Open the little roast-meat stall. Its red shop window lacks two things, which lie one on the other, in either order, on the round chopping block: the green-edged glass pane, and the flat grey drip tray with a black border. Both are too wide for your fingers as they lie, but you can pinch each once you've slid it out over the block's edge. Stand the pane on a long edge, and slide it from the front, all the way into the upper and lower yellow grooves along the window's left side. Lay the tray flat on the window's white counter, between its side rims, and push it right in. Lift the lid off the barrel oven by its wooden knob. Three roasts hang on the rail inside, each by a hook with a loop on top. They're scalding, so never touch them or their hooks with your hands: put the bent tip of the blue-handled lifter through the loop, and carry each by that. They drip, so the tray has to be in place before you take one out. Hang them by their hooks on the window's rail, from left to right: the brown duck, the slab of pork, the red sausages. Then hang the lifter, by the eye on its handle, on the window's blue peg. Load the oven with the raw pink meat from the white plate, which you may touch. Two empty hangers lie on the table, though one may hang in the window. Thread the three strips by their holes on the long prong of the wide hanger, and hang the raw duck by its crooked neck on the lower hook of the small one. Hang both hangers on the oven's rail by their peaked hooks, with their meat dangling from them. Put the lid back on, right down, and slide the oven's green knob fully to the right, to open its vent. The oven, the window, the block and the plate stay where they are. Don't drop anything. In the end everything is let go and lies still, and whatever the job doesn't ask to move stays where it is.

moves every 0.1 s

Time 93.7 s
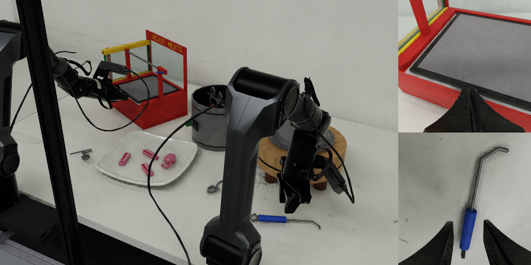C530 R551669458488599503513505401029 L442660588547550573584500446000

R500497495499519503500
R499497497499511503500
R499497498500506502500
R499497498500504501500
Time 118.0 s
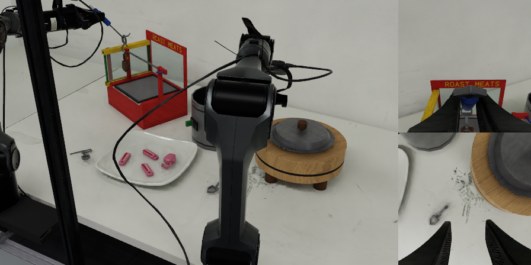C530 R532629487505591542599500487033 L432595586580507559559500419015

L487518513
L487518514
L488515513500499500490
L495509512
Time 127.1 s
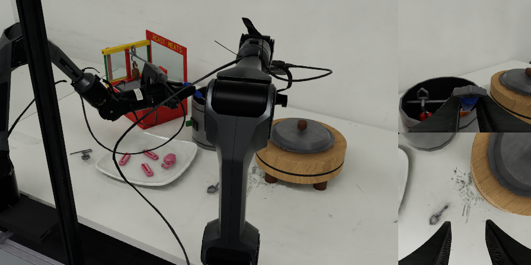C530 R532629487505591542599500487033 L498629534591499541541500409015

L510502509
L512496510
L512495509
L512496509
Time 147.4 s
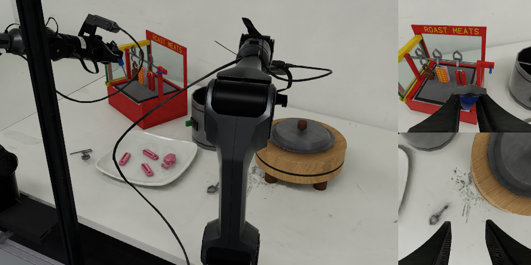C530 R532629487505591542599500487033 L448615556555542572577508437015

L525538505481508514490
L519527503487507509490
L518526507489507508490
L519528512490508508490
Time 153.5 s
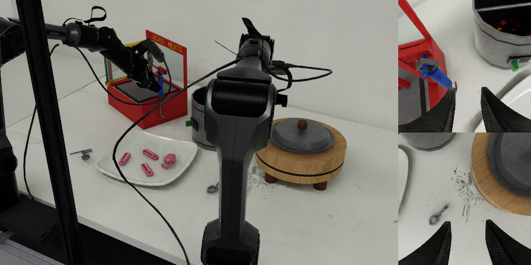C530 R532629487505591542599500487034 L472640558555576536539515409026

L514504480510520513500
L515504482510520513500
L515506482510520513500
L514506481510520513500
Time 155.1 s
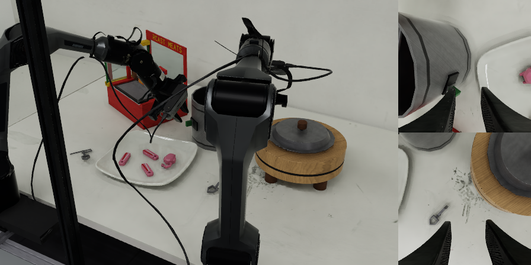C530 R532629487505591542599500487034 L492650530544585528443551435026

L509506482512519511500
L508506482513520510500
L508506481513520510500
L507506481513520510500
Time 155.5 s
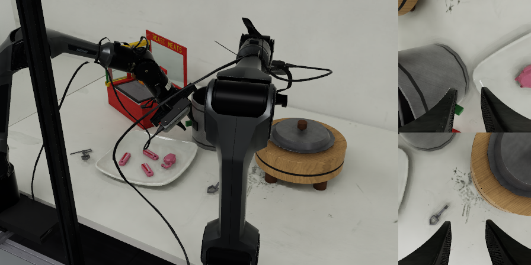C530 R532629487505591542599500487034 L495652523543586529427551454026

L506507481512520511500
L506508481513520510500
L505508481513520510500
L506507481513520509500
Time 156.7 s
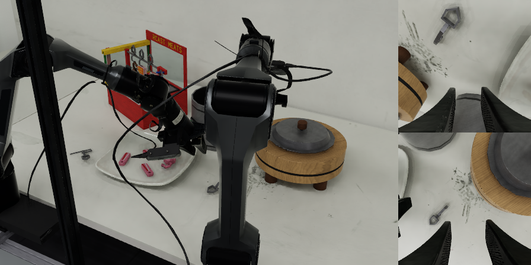C530 R532629487505591542599500487034 L503659499543584533412531535027

L504507480515520507505
L504507480515521507500
L504507481515521506500
L504507480515521506500
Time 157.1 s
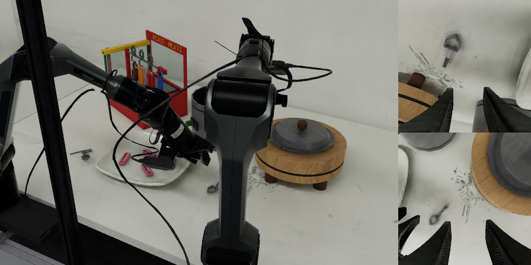C530 R532629487505591542599500487034 L504662491545582535421519558030

L503507480515520506500
L503508481514519506505
L503509483513518506505
L502507490510513504500
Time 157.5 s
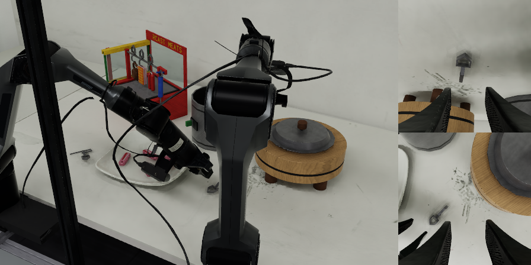C530 R532629487505591542599500487034 L505665484548580535434507575035

L501508495507508503500
L501509499505504501500
L500510501504503501500
L500510501503502501500
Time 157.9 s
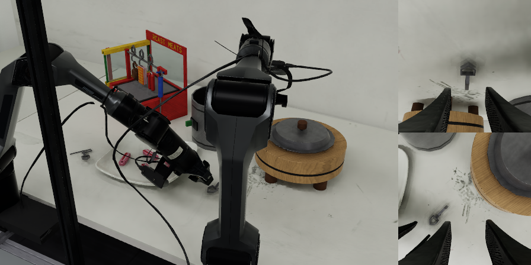C530 R532629487505591542599500487034 L505668482549580535439502579035

L500509501503502501500
L500508501503501501500
L500508501503501500500
L500505502
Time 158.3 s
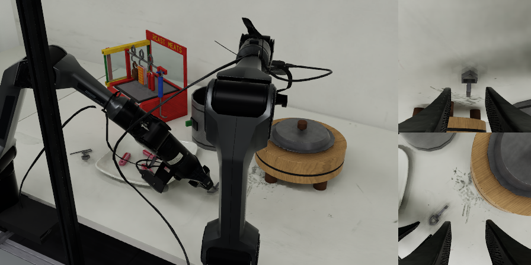C530 R532629487505591542599500487034 L505671482549580536440501580035

L500503502
L500500503
L499500503
L499500503
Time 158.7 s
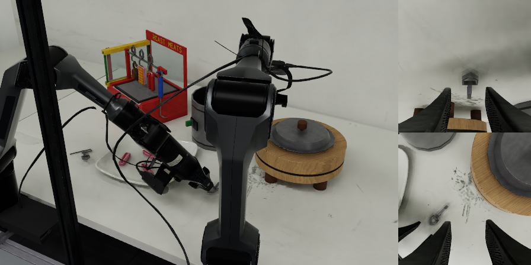C530 R532629487505591542599500487034 L505671482549579536440501580035

L499500503
L500499502
L499500502
hold
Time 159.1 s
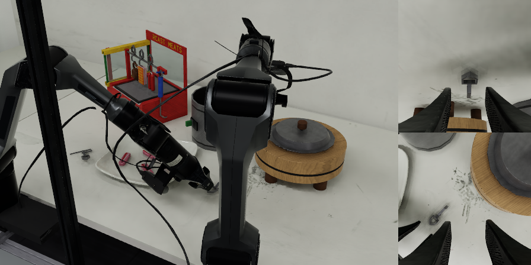C530 R532629487505591542599500487034 L505671482550579536441500581035

hold
L505508506
L510516511
L513519513
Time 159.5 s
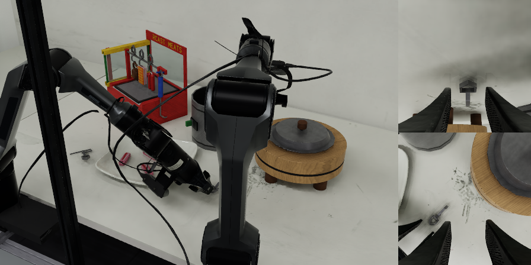C530 R532629487505591542599500487034 L505674482549579537441499581035

L515516513
L514509510
L512505507
L509502505499499498492
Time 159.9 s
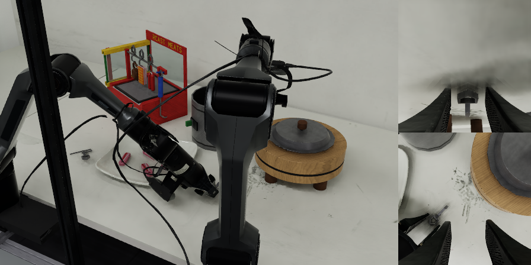C530 R532629487505591542599500487034 L509679485549579537441499581033

L505502504499499499492
L503501503
L502502504
L501502504
L501502504
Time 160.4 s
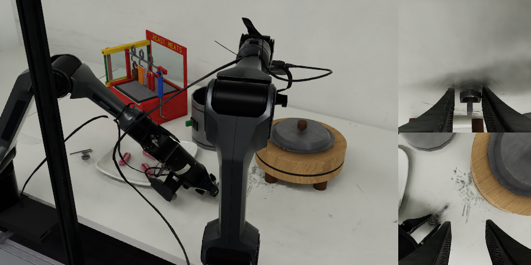C530 R532629487505591542599500487034 L510679485550579536441500581027

L501501503500499500473
L501501503500499500473
L500501500500500500480
L499501500500500500480
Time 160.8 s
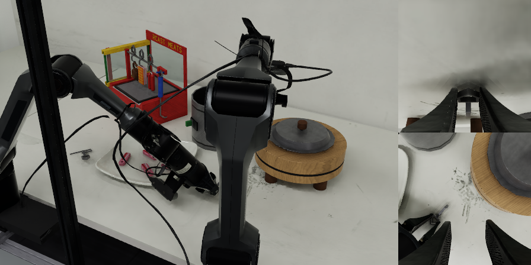C530 R532629487505591542599500487034 L510679486550579537441500580021

L499501500500500500480
L498489500
L497477501499499500490
L493471501496496499490
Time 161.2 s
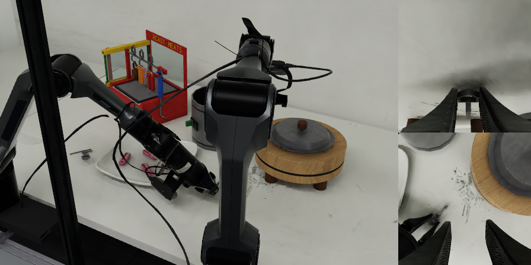C530 R532629487505591542599500487034 L510678486549580536441500580021

L489465502491492497490
L486463503487488494490
L483466504484485493490
L480469504483484493490
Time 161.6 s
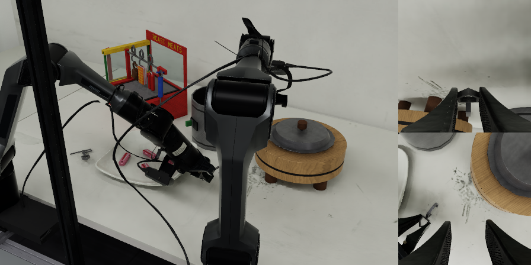C530 R532629487505591542599500487034 L506669487548582531431514571021

L480471503482483493490
L479470503482483493490
L480470502482483492490
L479471502482483493490
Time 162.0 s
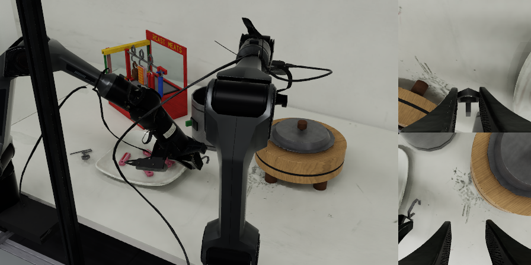C530 R532629487505591542599500487034 L499662489547585525420530552021

L479471502482483493490
L479471502482483493490
L478472502482484493490
L477472502482484493490
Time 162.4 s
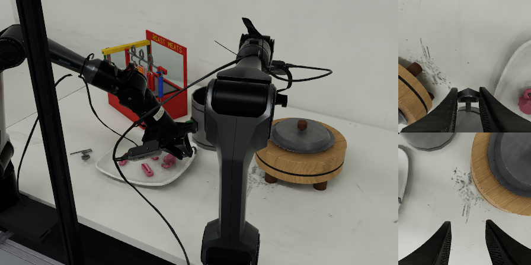C530 R532629487505591542599500487034 L493655490549585517415543529021

L478472501482484493490
L478472501482483493490
L478472501481483493490
L478472501481483492490
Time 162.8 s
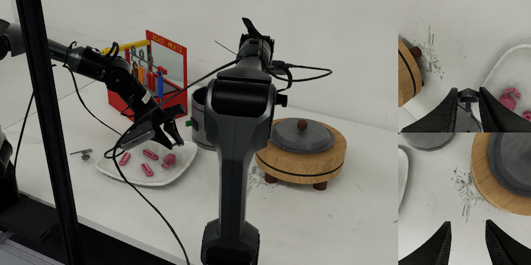C530 R532629487505591542599500487034 L487648492552585511415552503021

L478472500481483492490
L478473500481483492490
L478473500481483493490
L478473500481483493490
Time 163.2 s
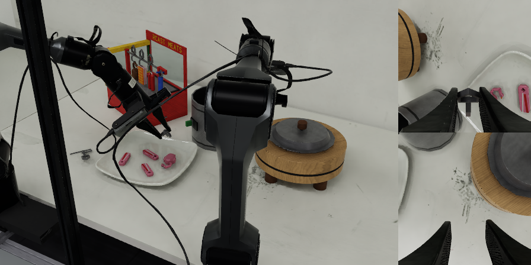C530 R532629487505591542599500487034 L481641494557582505421556476021

L478472499481484493490
R490507509 L481475498483486493490
R480514517 L483477497484487494490
R473520524 L484479497486488494490
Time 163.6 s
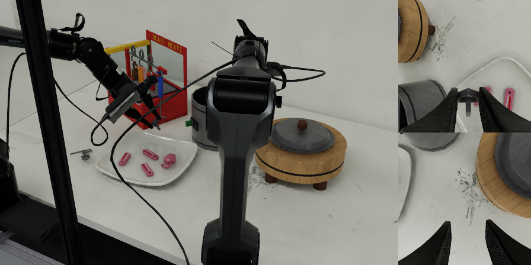C530 R528632490505591541599500487034 L476635495561580501430554454021

R481515518 L488484497490492496490
R480515518 L489484497490493495490
R476516520501500500500 L487483497489492495490
R472518523 L486481497488490494490
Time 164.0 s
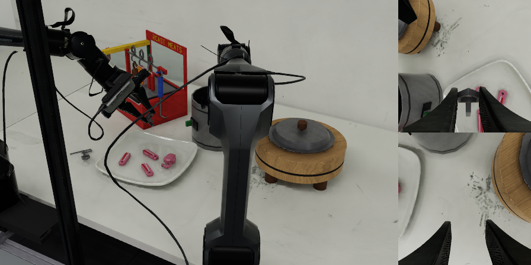C530 R521638495505591541599500487034 L472631496563577499437551441021

R469519524 L485479496487490494490
R468518524 L485479497487489494490
R468515524 L485480496487489494490
R466514523503500501500 L485480496487489494490
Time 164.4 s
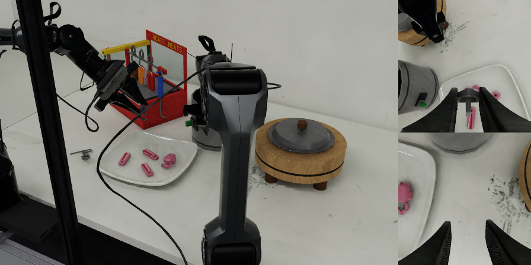C530 R510646502505592540599500487034 L468626497567574498448545428021

R465514523503500501500 L485480496487490494490
R465514522503500501500 L485480496487490494490
R464514520 L485479496487490494490
R462514519 L485480496486490494490
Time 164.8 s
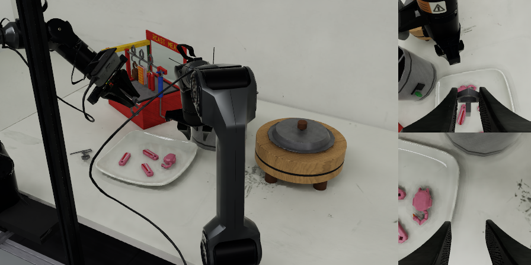C530 R499652507505592540599500487034 L464622499571571498460537416021

R462514518 L485480496487490494490
R463514516503500500509 L485480495487490494490
R466513514502500501509 L486480495488490494490
R470510512502500501505 L488482495489492495490
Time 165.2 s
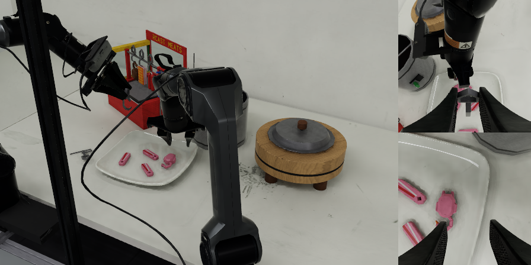C530 R488659511505591540599500487042 L460617500574567498473527408021

R474508511 L490484494491494495490
R482508509 L493488493494497496490
R488509507 L496490493497499497490
R493508506 L498492493498500497490
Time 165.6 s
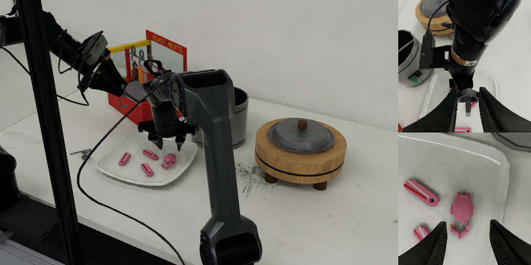C530 R483663512505591540599500487042 L458615500575566498478522405021

R494507505 L498493493
R495507503 L499493493
R495507502 L499493493
R496508501 L499495494
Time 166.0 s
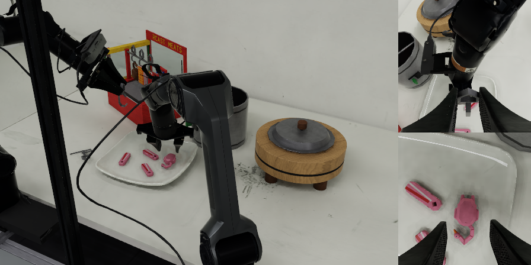C530 R482664514505591542599501486042 L458614500576565498479522405021

R496509500 L499497496
R497507500 L500499498
R498504500
R498502500
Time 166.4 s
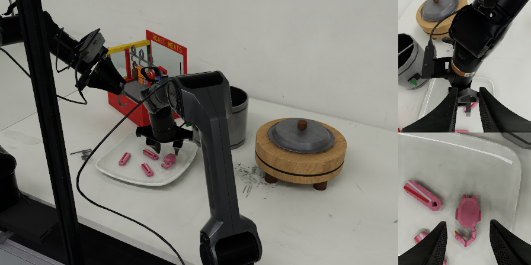C530 R481667514505591542599501486042 L458613499577564497479522405021

R498501500
R498501500
hold
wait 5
R502510503499505500500
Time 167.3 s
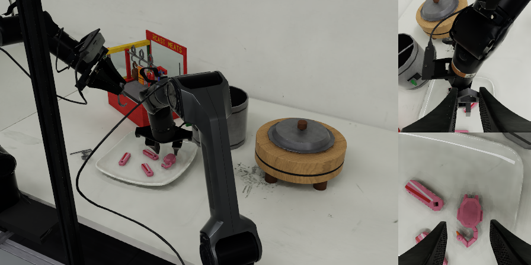C530 R481667514505591542599501487042 L458613499577564497479522405021

R504519507499511500500
R505522511500511500500
R505518514501508500500
R503510514502504501500
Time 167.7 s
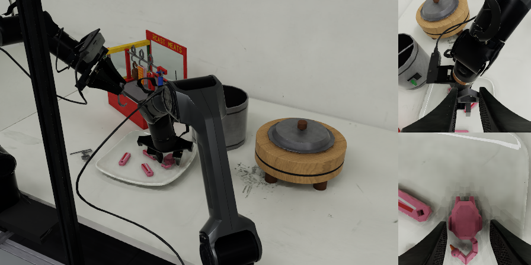C530 R482676515510591539597499477042 L458613499577564497479522405021

R502505513503502501500
R501500510503501501495
R502497508502501501495
R503497506
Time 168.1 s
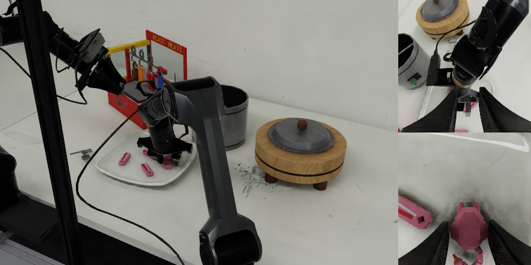C530 R482677516510591540597499477038 L458613499577564497479522405021

R503497506
R502497505
R502497505
R502497504501501501462
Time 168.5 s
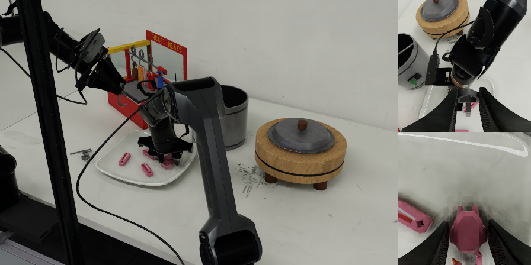C530 R482677517510591541597500476035 L458613499577564497479522405021

R501497502501501500462
R500498501500500500468
R499498501500500500468
R500498500500500500468
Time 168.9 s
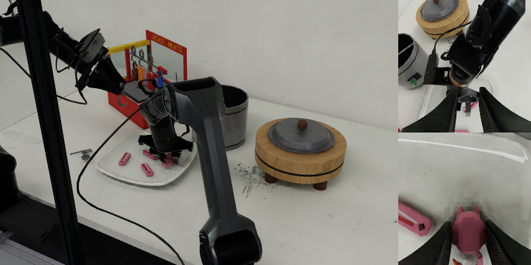C530 R482676518510591541597501476032 L458613499577564497479522405021

R501488498
R501477497
R500471495497504504490
R499469493496507508490
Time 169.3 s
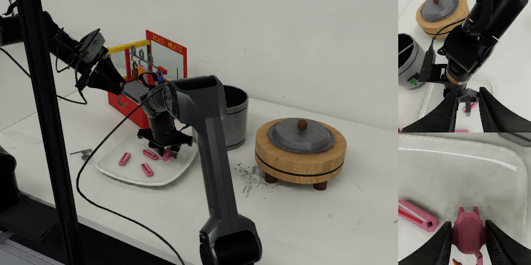C530 R481671518508591541596503474032 L458613499577564497479522405021

R497474491494511512490
R497478489493514514490
R496480488493515516490
R496480488492516517490
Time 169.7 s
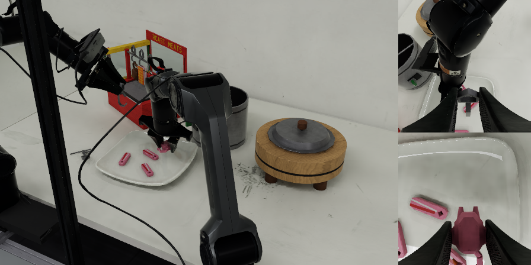C530 R480665516501594534591513461032 L458613499577564497478522405021

R495480488492516517490
R495480488492517517490
R494480488492517518490
R494480488492517518490
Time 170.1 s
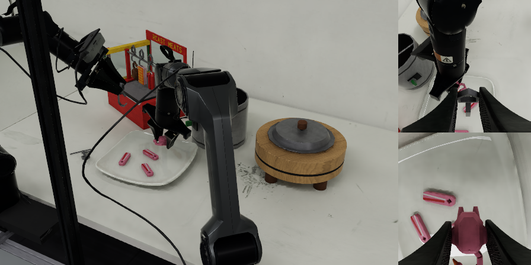C530 R479659512487595527577527442032 L458613499577564497478522405021

R494480488492516518490
R494480487492516518490
R494480487492516518490
R493480488492516518490
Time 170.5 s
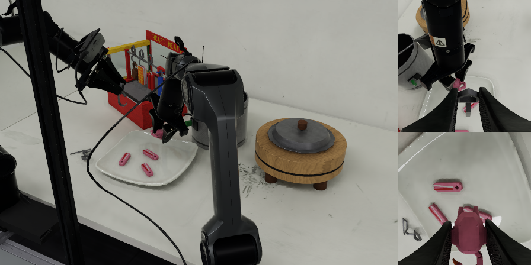C530 R477653510473593524559536427032 L458613499577564497478522405021

R493481487491516518490
R493483485491516518490
R494484484490516518490
R493484484490516518490
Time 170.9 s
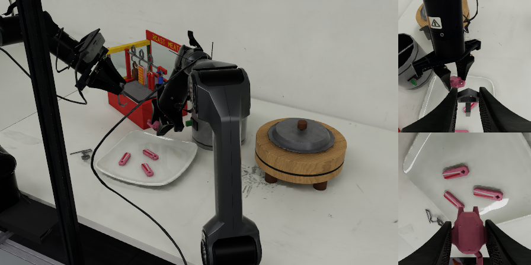C530 R475646508460588525537540416032 L458613499577564497478522405021

R493484485490516518490
R493483486491516518490
R493483486491516518490
R494483486491516518490
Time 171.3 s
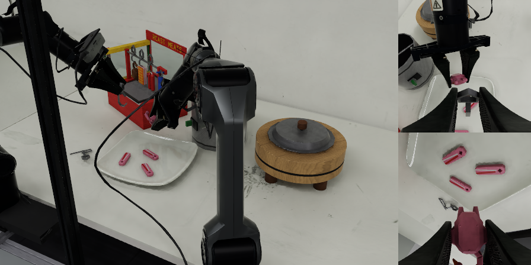C530 R473641505448582526513537408032 L458613499577564497478522405021

R493483486490516518490
R493483487490516518490
R492483488491516518490
R491484490492515517490
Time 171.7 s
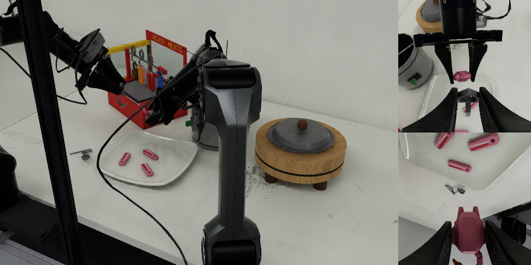C530 R471635501438573528491529405032 L458613499577564497478522405021

R490488494495511513490
R489492497497507508490
R490496498498504504490
R490498498498503503490
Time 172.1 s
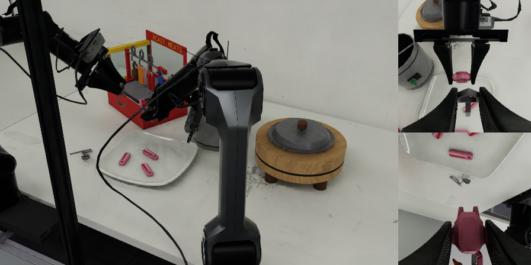C530 R469633501435569532481526405032 L458613499577564497478522405021

R488498497498502503490
R488497497498501503490
R489498497498501502490
R492498497
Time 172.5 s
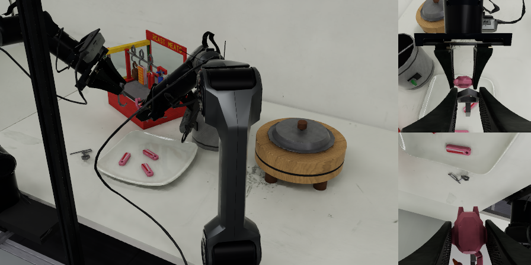C530 R466632501434569531479524405032 L458613499577564497478522405021

R495498498
R496499499
R497499499
R497498499
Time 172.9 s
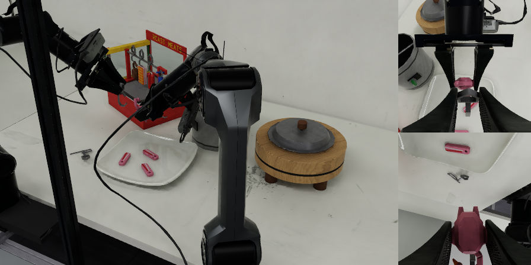C530 R466632501434569531479523405032 L458613499577564497478522405021

R498499499
R498499499
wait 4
R498498499
R496497497501501499490
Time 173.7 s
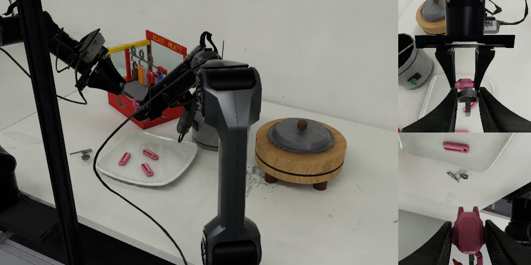C530 R465632501434568531479523405032 L458613499577564497478522405021

R493497497501502499490
R493497497
R497501497
R500504498
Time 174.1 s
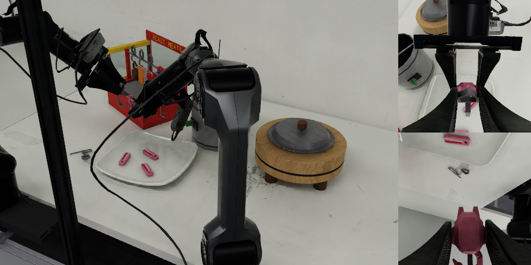C530 R462630500434568533477524406032 L458613499577564497478522405021

R502504499
R502504499
R502504498
R502504498
R501504499
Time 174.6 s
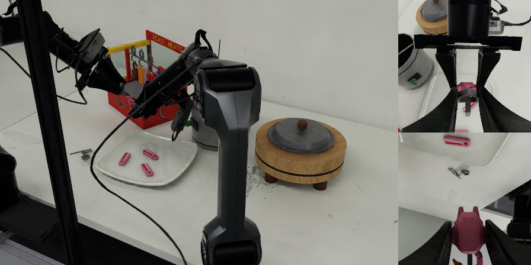C530 R462630500435568533477524406032 L458613499577564497478522405021

R501503499
R500502499
hold
hold
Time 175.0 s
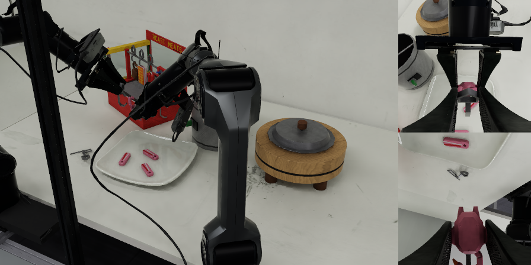C530 R463631500435569533477524406032 L458613499577564497478522405021

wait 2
R497500501
R494500502
R491499503
R490499504
R490500506
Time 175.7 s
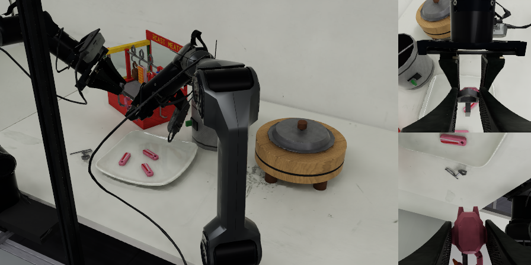C530 R460631499435569533478524405032 L458613499577564497478522405021

R491501507
R493503507
R494504506
R496503505
